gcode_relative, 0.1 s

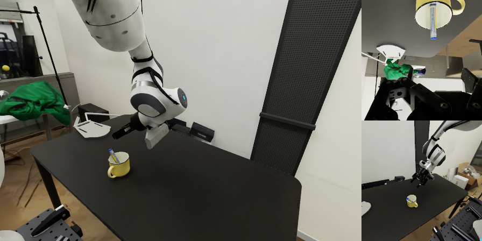R 461 252 228, -13 80 -59, -99 -15 0, 88. Camera 38 -313 603, 77 48 -43, 54 -84 3

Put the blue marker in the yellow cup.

M2
